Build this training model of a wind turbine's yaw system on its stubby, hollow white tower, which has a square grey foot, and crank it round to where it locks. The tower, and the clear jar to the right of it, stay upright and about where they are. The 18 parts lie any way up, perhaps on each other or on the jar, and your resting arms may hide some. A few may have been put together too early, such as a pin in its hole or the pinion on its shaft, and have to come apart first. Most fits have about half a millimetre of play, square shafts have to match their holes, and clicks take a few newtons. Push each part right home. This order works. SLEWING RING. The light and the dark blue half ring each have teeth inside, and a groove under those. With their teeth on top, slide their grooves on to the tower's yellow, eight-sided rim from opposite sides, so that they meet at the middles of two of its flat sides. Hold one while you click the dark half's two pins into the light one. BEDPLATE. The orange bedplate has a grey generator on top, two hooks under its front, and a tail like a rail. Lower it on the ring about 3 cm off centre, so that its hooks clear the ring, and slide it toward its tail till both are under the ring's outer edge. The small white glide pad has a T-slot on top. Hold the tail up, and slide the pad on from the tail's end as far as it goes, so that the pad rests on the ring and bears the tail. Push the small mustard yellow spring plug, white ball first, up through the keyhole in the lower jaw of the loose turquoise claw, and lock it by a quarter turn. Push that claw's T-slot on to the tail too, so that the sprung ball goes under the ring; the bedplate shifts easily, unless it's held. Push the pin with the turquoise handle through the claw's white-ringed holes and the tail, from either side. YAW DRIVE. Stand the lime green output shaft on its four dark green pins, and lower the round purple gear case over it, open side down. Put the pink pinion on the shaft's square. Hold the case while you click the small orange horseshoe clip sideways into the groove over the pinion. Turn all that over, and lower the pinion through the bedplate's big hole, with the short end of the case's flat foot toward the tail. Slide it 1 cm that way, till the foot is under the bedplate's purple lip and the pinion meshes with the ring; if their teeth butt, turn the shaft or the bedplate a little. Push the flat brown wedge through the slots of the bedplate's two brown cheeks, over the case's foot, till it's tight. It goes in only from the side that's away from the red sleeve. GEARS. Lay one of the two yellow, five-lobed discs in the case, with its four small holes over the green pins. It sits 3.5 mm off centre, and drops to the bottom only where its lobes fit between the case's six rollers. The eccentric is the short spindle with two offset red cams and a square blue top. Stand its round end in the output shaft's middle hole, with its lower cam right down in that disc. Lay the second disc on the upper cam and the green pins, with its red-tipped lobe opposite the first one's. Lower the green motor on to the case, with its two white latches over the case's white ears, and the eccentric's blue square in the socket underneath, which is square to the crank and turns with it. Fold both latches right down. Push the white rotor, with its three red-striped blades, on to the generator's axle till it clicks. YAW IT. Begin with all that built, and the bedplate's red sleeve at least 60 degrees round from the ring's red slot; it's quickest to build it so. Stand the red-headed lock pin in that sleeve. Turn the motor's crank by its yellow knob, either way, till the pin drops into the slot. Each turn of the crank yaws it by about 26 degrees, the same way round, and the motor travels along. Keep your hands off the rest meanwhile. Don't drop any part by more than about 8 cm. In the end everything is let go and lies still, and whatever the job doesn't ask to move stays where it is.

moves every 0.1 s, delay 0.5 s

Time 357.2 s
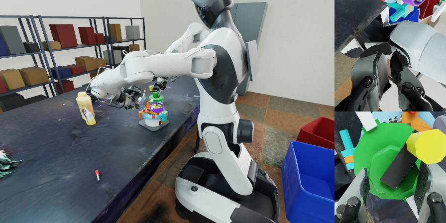C528 R480612524463589474437496578054e549518593 L453616487564566539544426551000e470540421

R501501498
hold
hold
hold
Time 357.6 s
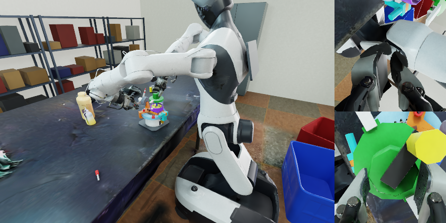C528 R480613521464589473438498578054e548519592 L452616486566563541540424551000e469540422

hold
hold
hold
R500503500
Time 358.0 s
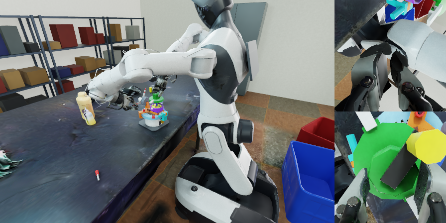C528 R480613521464589473438498578054e548519592 L452616485566563540541425552000e469539423

R500506500
R500508500500501500490
R499507501
R499507501
R499507501
R499507501
R499507501
R499507501
